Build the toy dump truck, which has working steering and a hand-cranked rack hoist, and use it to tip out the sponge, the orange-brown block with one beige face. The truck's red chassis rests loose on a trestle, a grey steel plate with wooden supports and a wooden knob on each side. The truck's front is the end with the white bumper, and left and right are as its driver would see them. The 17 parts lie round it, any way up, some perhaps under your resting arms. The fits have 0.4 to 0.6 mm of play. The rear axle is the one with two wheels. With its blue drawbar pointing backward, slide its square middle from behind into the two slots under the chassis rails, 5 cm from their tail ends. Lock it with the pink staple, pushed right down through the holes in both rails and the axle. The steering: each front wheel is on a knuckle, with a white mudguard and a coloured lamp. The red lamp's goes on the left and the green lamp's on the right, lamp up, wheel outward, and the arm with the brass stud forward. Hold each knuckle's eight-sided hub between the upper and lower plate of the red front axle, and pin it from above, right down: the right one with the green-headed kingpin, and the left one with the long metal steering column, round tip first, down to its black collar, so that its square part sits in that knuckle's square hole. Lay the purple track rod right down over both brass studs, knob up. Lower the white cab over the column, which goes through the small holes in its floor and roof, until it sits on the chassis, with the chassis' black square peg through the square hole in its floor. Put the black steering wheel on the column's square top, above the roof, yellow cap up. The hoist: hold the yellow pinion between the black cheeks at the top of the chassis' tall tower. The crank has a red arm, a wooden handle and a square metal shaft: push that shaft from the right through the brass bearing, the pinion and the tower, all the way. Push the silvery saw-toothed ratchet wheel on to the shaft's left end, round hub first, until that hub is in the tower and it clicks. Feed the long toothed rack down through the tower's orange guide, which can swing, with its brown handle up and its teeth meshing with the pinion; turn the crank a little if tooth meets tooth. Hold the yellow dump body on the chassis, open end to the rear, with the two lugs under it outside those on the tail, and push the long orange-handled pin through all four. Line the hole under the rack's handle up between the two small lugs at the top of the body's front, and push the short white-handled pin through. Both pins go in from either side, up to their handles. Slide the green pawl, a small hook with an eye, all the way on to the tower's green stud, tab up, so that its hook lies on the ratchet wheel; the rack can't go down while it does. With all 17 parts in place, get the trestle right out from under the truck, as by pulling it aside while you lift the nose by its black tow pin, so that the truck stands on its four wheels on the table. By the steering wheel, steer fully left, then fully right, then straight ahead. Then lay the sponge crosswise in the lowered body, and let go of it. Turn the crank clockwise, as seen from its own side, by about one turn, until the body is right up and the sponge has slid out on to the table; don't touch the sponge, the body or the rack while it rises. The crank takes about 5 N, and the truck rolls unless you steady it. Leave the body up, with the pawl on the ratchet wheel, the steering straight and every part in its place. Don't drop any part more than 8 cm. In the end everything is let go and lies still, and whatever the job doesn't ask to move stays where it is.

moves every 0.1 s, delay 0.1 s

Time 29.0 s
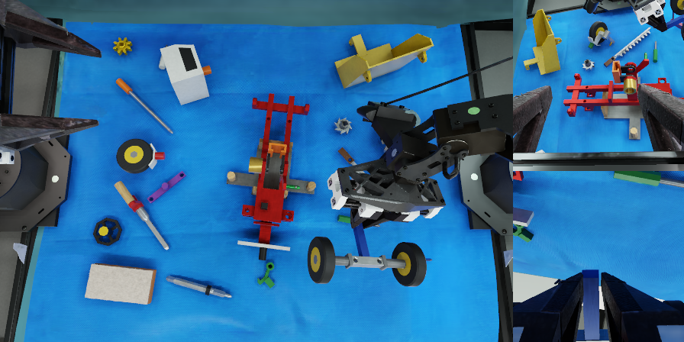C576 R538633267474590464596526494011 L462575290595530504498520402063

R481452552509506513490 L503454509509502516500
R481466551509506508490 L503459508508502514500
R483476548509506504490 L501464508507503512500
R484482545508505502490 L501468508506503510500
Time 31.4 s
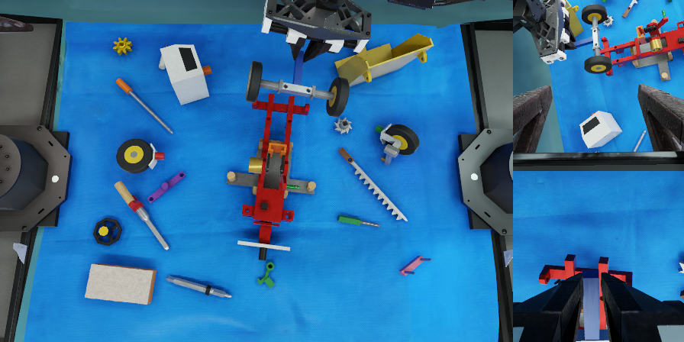C576 R517631335485599501598515489011 L463548295579561504478535409063

R495514523502501496490
R493519523501501496490
R494518522501501496490
R495517519501501497490
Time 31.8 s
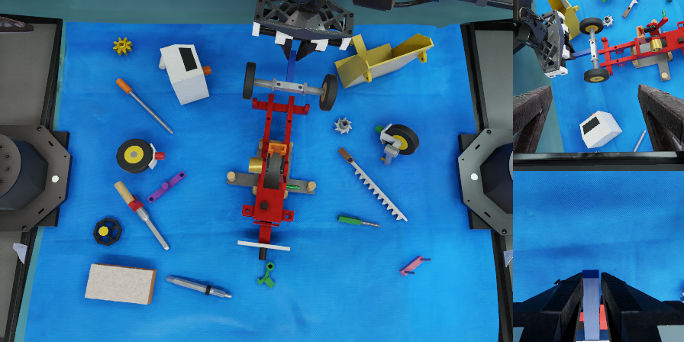C576 R516640340493600501599507488011 L463548295579561504478535409063

R496516515501501498490
R496515513501501498490
R497507511
R497505510
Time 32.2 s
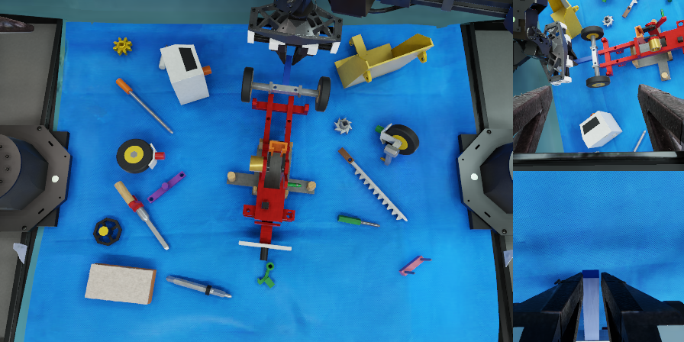C576 R515648343498600499599502488011 L463548295579562504478535409063

R499506509
R499506509
R500505508
R500504507501501500490
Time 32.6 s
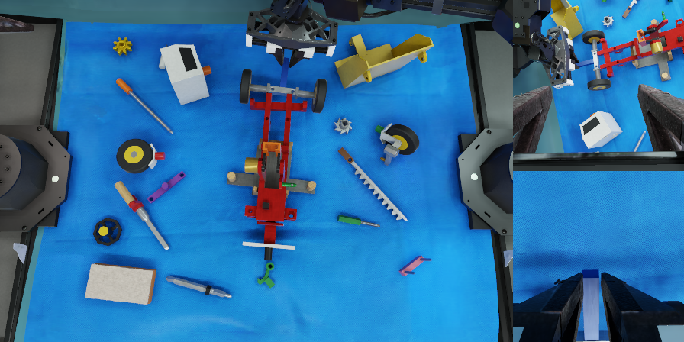C576 R514652344498600500599502488011 L463548295579561504478535409063

R501502506
R500501506
R500501507
R500501507
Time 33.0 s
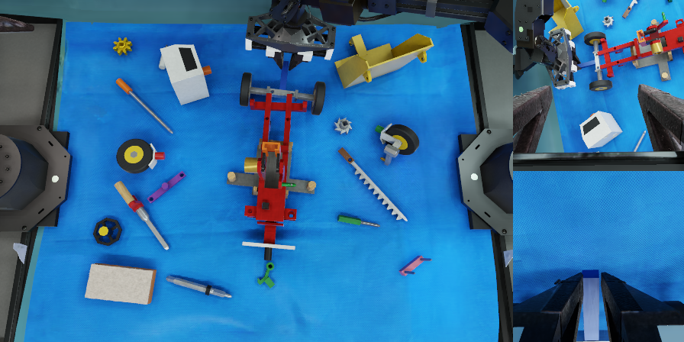C576 R514655344499600500599501488011 L463548295579561504478535409063

R501498507
R501496506
R501495506
R501495506
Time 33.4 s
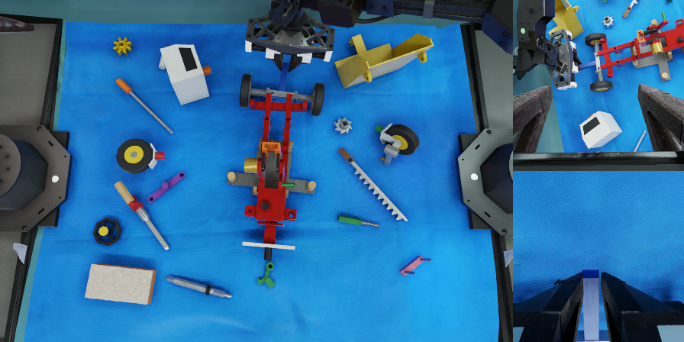C576 R514656344499600500599501488011 L463548295579561504478535409063

R500494506
R500494506
R500494506
R499494504
R499495503
R499496502
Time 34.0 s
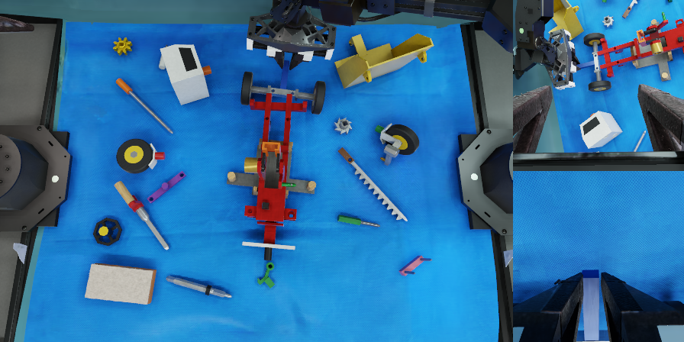C576 R515656345499600500599501487011 L463548295579561504478535409063

R498496501
R499496501
R499496501
R499496500
R499497500
R499498500
hold
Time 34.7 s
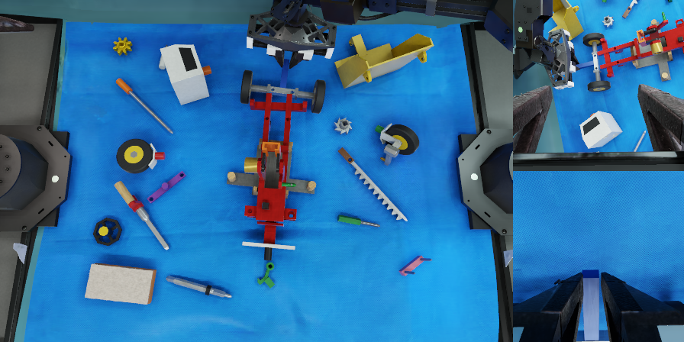C576 R515655345498600501599502487011 L463548295579561504478535409063

hold
L505513494502504504500
L511525487504509507500
L512529485504510509500
L514533482504512510500
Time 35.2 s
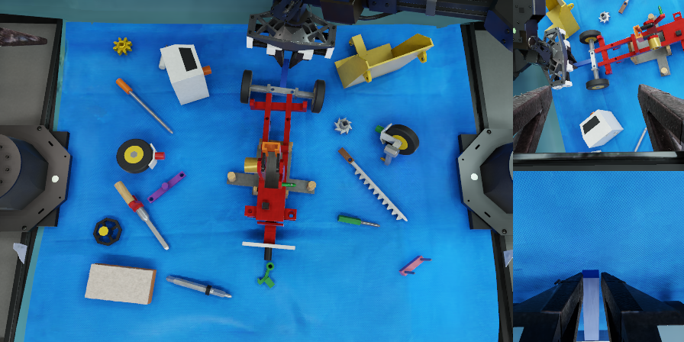C576 R514655345498600501599502487011 L465552294576564502472536411063

L514536482505512511500
L512533484504511510500
L513533482505511510500
L513535482505512511500
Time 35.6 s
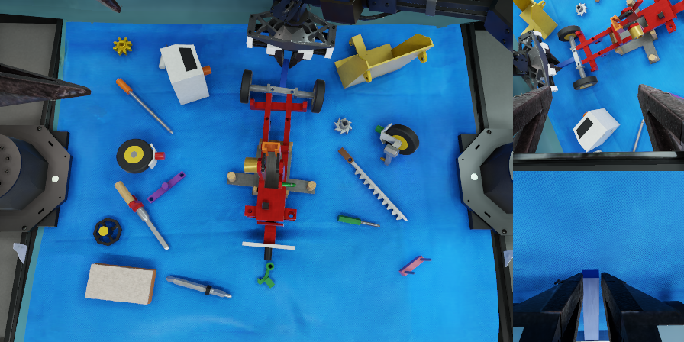C576 R514655345498600501599502487011 L470562289569573497457537418063

L511531483505511509500
L511533483505512510500
L512534481505513510500
L511531482504511509500
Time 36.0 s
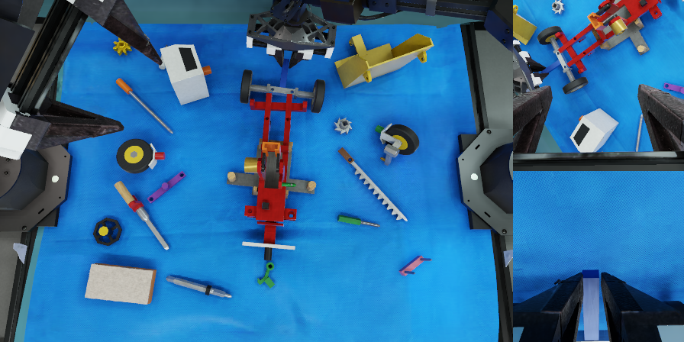C576 R514655345498600501599502487011 L474572284559580493443536427063

L511532481504511509500
L512534481505513510500
L510531483505512509500
L510532482505512509500
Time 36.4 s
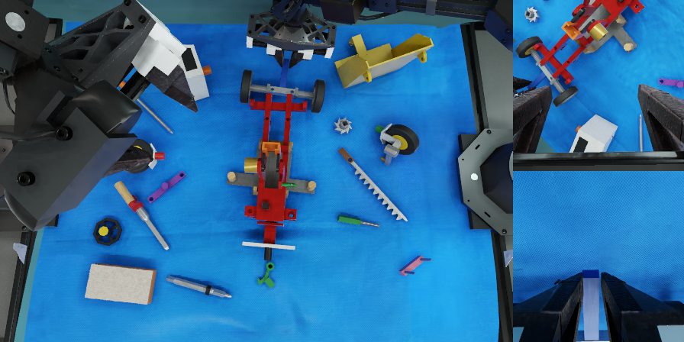C576 R514655345498600501599502487011 L479582279549586490430533437063

L510534481505513510500
L510532482505512509500
L510531481505512508495
L511532481505513508495
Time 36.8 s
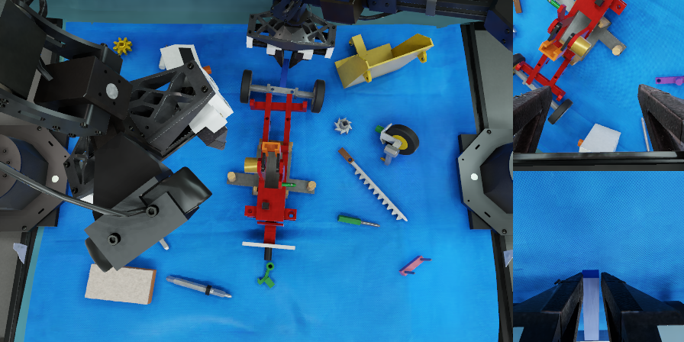C576 R514655345498600501599502487011 L484594275538592489418528449062

L510528481504512507500
L511527481504512507500
L513528480504513507500
L512527480504513507500
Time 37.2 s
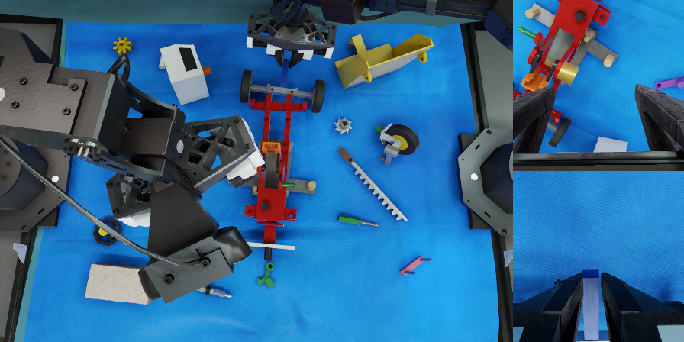C576 R514655345498600501599502487011 L488606270526596490410521462059

L512527480504513506493
L512529479504514506493
L512528479504514506500
L513528479503514505500
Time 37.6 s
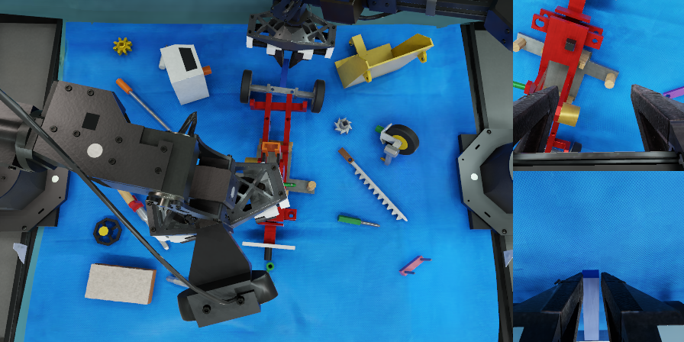C576 R514655345498600501599502487011 L494618264516598491404513477053

L513529479503513505500
L513529478503514505500
L508516484502510502500
L508516484502509502495
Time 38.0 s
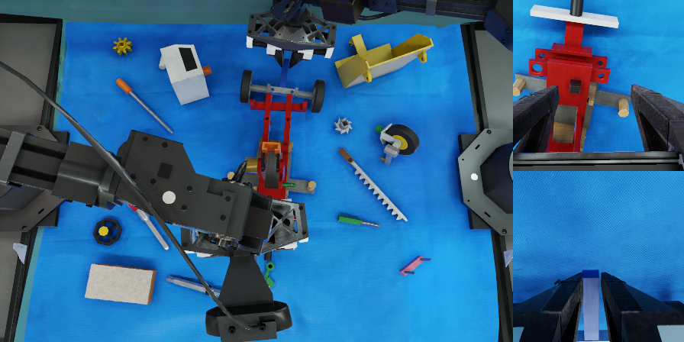C576 R514655345498600501599502487011 L499630259507600493401506492053

L511519483502511502495
L511523481502512503500
L508516483502510502500
L505512487501507500500
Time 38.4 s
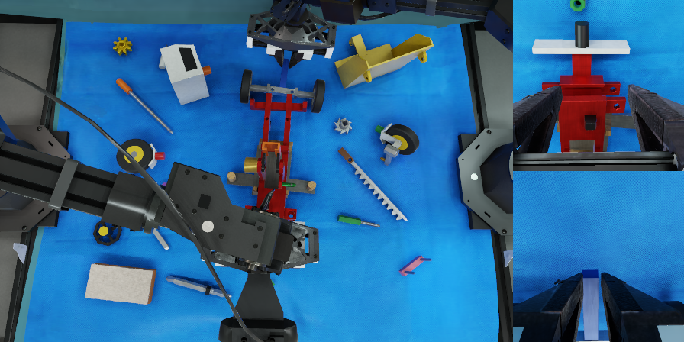C576 R514655345498600501599502487011 L503639255502600495400502503048

L503510490501505500500
L503508492500504499500
L502506492500504499500
L502503492500503499500
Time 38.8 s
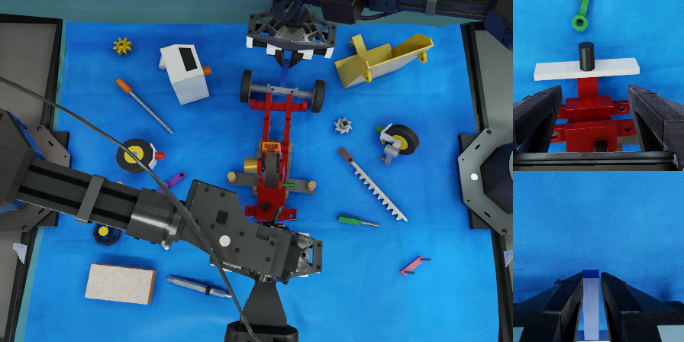C576 R514655345498600501599502487011 L505645253500600496400501508048

L501502492500503499500
L501500492500503499500
L500499493500503499500
L500499494
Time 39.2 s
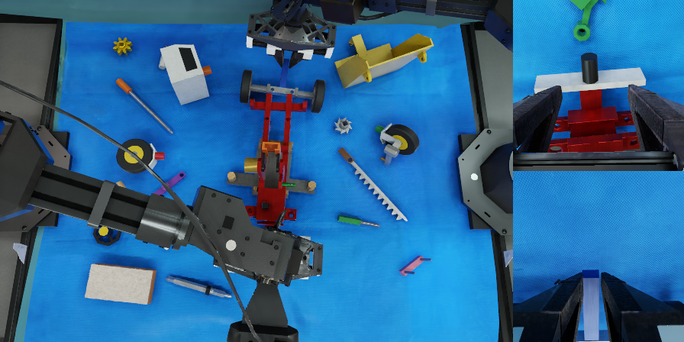C576 R514655345498600501599502487011 L505649252499600497400500509048

L500499495
L499496495
L498495495
L497494495
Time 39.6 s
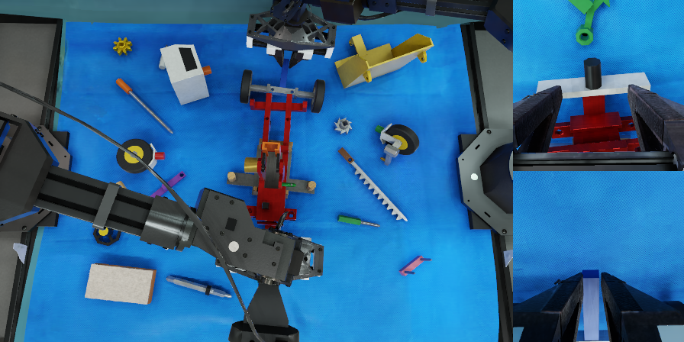C576 R514655345498600501599502487011 L506650252500600497400500510048

L497494495
L497494495
L498494496
L498494498
L499494500
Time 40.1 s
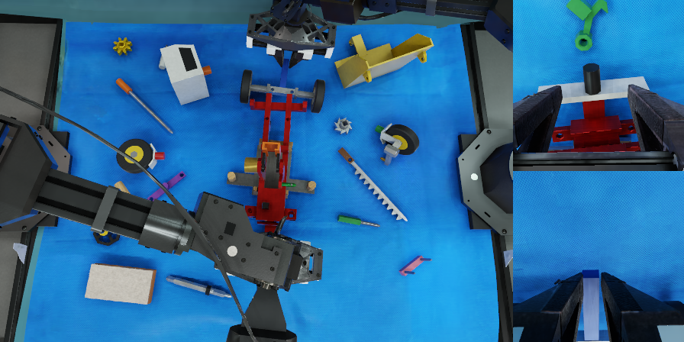C576 R514655345498600501599502487011 L505650251500600497401500511048

L500495500
L500495500
L500496500
L500498500
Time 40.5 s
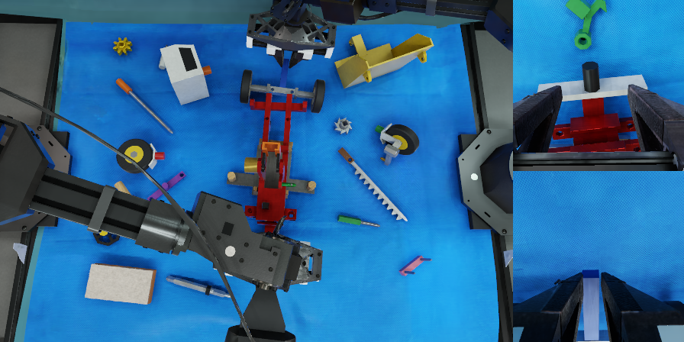C576 R514655345498600501599502487011 L505649251500600497401501511048

hold
hold
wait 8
L500506500500500500489
L499511500500500500489
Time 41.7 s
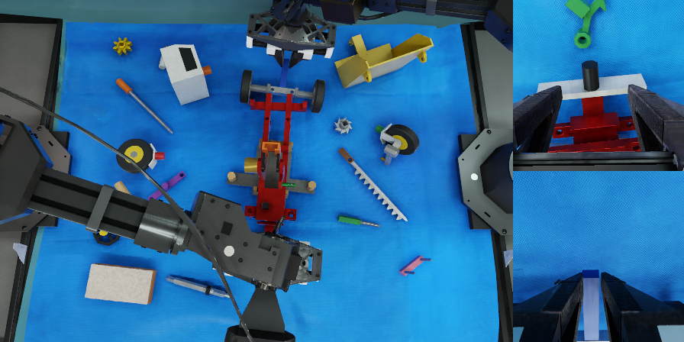C576 R514655345498600501599502487011 L505649251500600497401501511046

L499511500500500500494
L497514501
L496515502
L495517502
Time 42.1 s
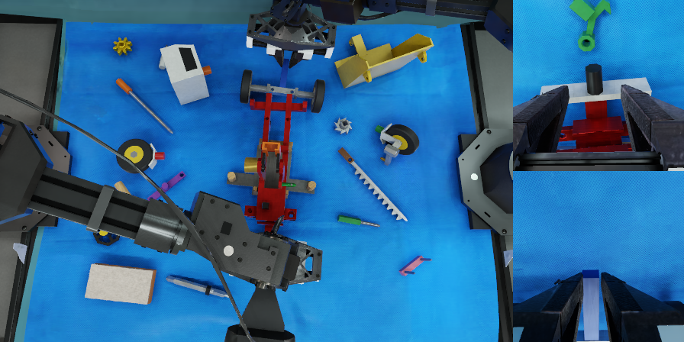C576 R514655345498600501599502487011 L506650251502600496401503511038

L496516503
L496516501
L496517501501500503500
L496519502501499503500
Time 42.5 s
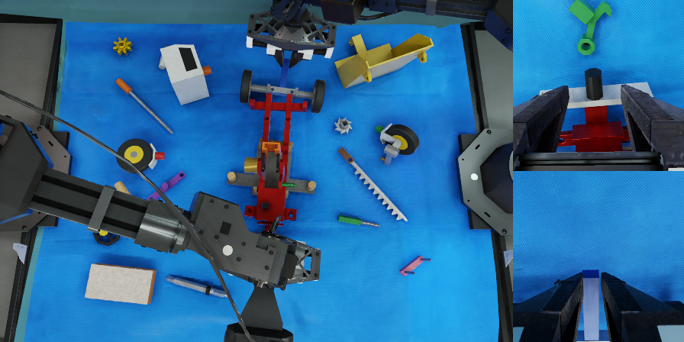C576 R514655345498600501599502487011 L506652251503600496401504511038

L496519502501500503500
L495517501501500503490
L495515501501500504490
L495514501501500504494
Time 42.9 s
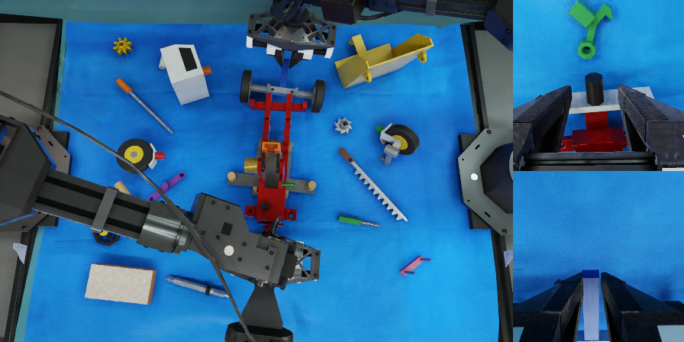C576 R514655345498600501599502487011 L506653251503600496401504511031

L495513501501500503500
L497512502
L497509501
L497506501500500502491
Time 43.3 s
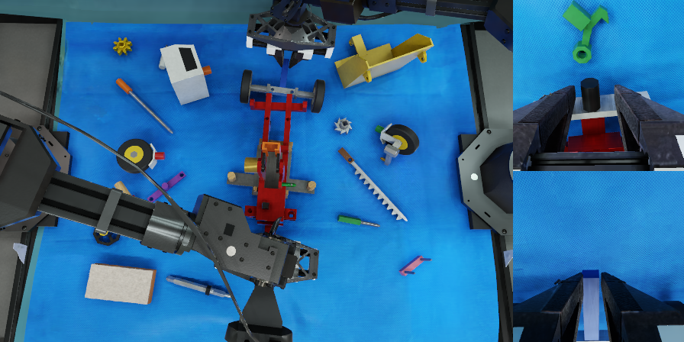C576 R514655345498600501599502487011 L505656251501600496401502511028

L498503500500500501491
L499501500500500500495
hold
hold
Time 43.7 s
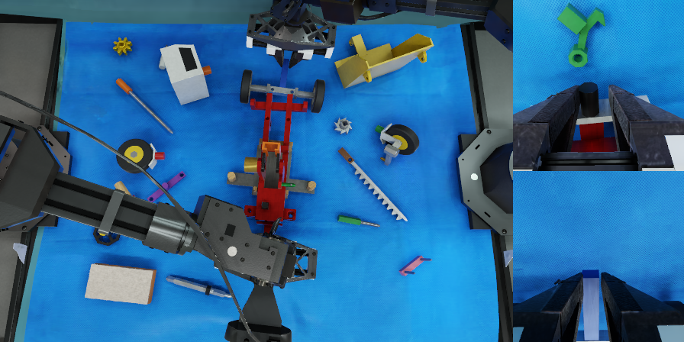C576 R514655345498600501599502487011 L505657251501600497401501511020

hold
L500500500500500500491
L500500500500500500491
L500500501500499500495
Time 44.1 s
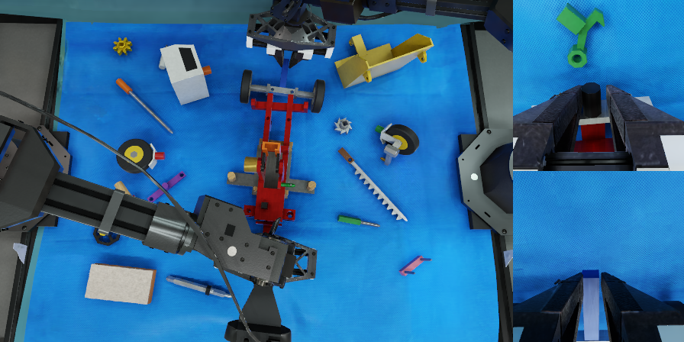C576 R514655345498600501599502487011 L505657251500600497401501511014

hold
hold
hold
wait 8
L501499500500500500516
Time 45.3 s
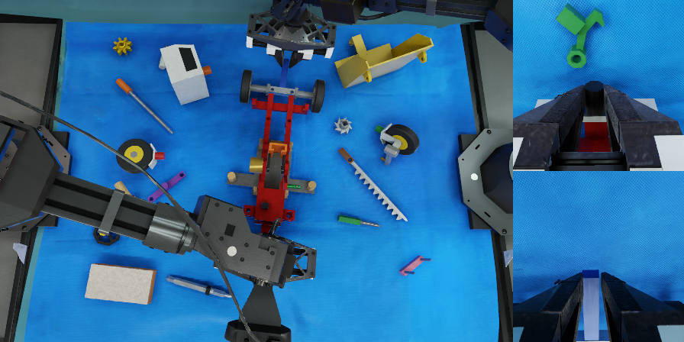C576 R514655345498600501599502487011 L505657251500600497401501511012

L501499500500500500516
L501499500500501500509
hold
hold
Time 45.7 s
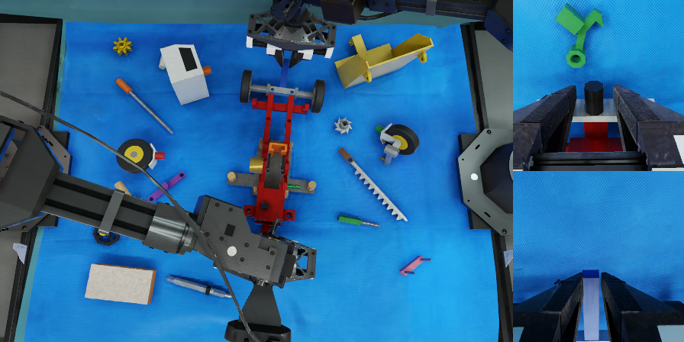C576 R514655345498600501599502487011 L504657251500600497401501511027

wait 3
L501486500
L501473501
L498464503504505498500
L497457505507511495500
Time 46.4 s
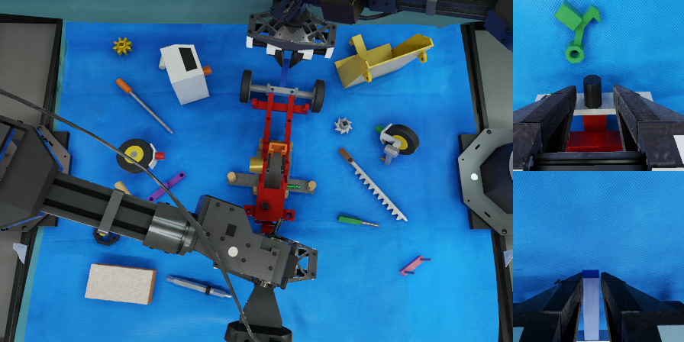C576 R514655345498600501599502487011 L504654251498600498401499512027

L496463506510515494500
L495471506512517495500
L493480508514517496500
L492483510515517498500
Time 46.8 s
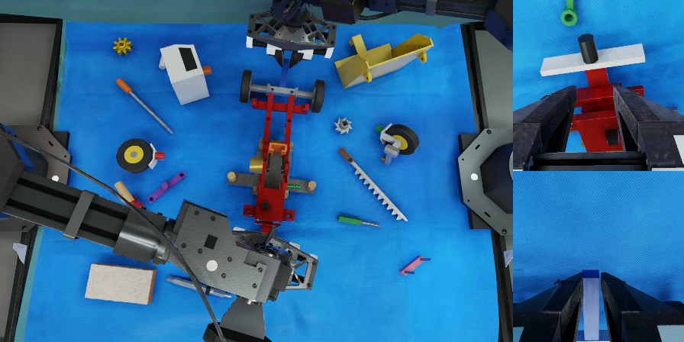C576 R514655345498600501599502487011 L503644254504599510404500530027

L492484511515517499500
L491485510515517499500
L491486511515517499500
L491487510515517500500
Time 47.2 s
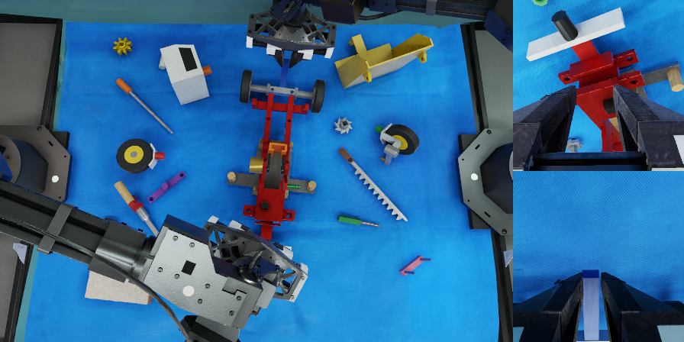C576 R514655345498600501599502487011 L501641257508596527413493549027

L492487510515517501500
L492487511515516501500
L492488511516516501500
L492488510516516502500
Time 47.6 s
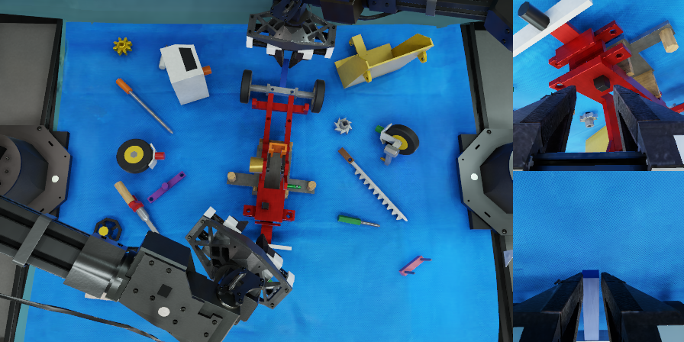C576 R514655345498600501599502487011 L499638261513590542425482563027

L492489510516516503500
L492489510516516503500
L492489512517515503500
L492489511517515504500
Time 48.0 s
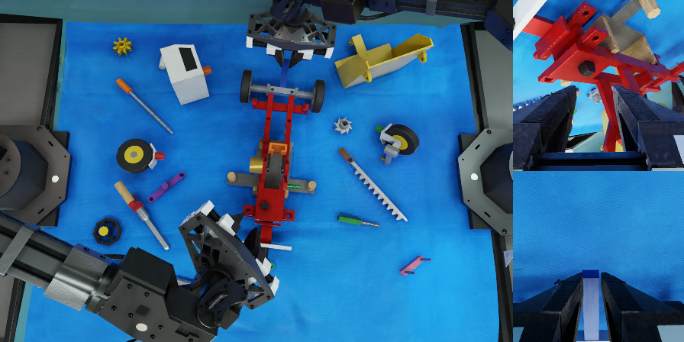C576 R514655345498600501599502487011 L497636263519582555439466571027

L492490511518515504500
L492491511518515505500
L492491511518514505500
L493491510517514505500
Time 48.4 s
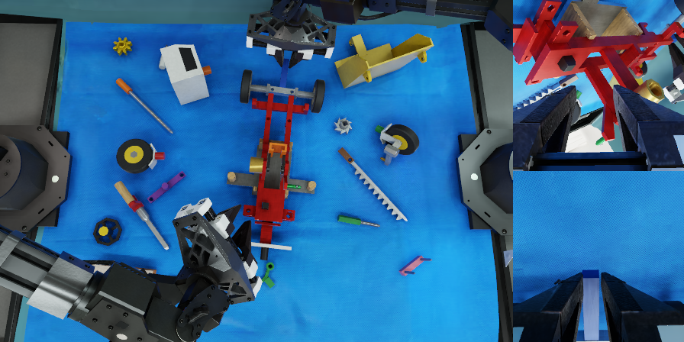C576 R514655345498600501599502487011 L495634266525571566455448572027

L492491510518514506500
L492491510518514506500
L492491510518513506500
L493492510519513507500
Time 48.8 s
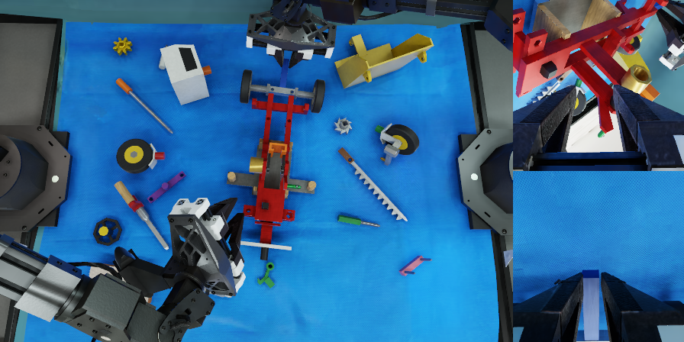C576 R514655345498600501599502487011 L493632269531559575471431566027

L493492510519513507500
L493493510519513507500
L493493510519513508500
L493493510519512508500
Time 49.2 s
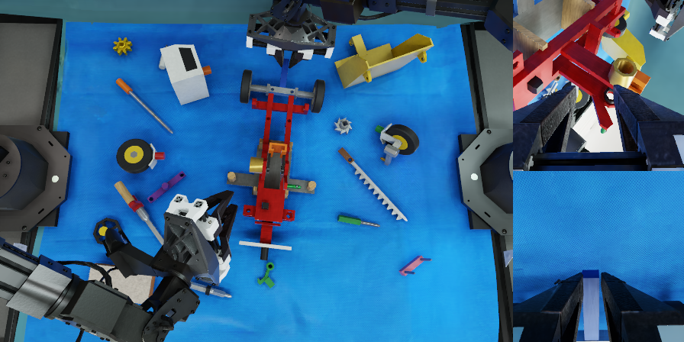C576 R514655345498600501599502487011 L491631272538546580487417554027

L493493509519512508500
L493493509520512508500
L493494508520512508505
L493495509520512509505
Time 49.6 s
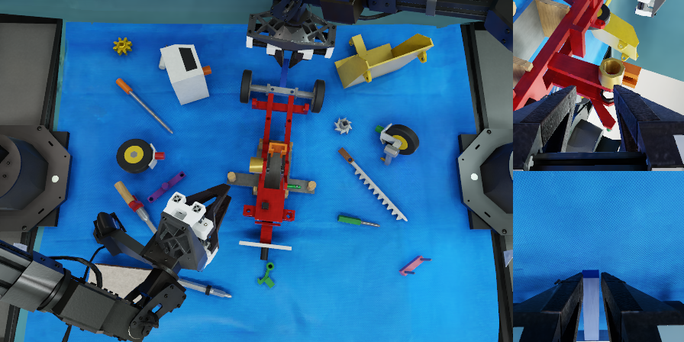C576 R514655345498600501599502487011 L489630274546533583502407535028

L493495508520512509500
L493494508520512509500
L493495509520511509500
L493496509520511509500
